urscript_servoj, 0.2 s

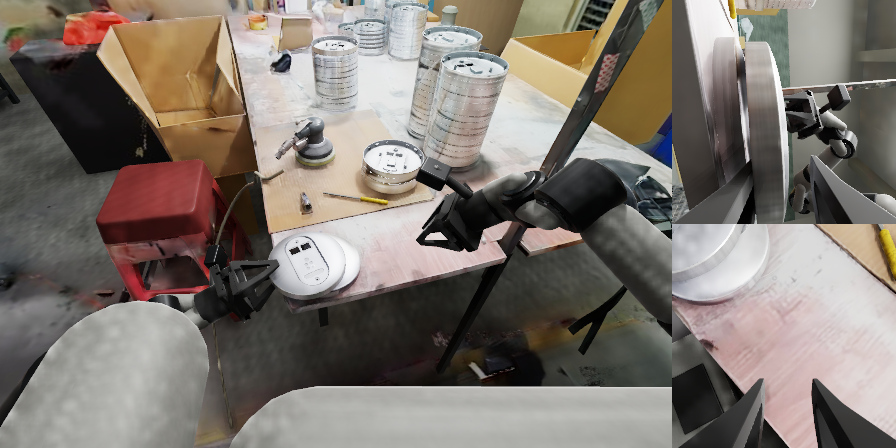R joints -2 47 -11 -148 3 69 -54, 455 -88 79, 27 56 -78, 89 -46 -1, 30. L joints 23 50 11 -107 102 62 -46, 409 174 36, 44 -88 19, -9 17 98, 32. Torso joints 465. Base. Camera 64 62 505, 70 1 -71, 1 -100 -1
servoj([-0.0411, 0.8252, -0.1969, -2.5855, 0.0567, 1.2036, -0.9470]) # right
rq_move(171) # right
servoj([0.3963, 0.8700, 0.1895, -1.8618, 1.7775, 1.0754, -0.8109]) # left
rq_move(165) # left
set_torso([0.465])
set_base([0.000, 0.000, 0.0000])

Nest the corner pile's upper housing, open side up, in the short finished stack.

servoj([0.0417, 1.0097, 0.0420, -2.6063, 0.3321, 1.1157, -0.9089]) # right
rq_move(170) # right
servoj([0.3689, 0.8331, 0.1542, -1.7963, 1.6627, 1.0761, -1.0131]) # left
rq_move(164) # left
set_base([0.000, 0.000, -0.0005])
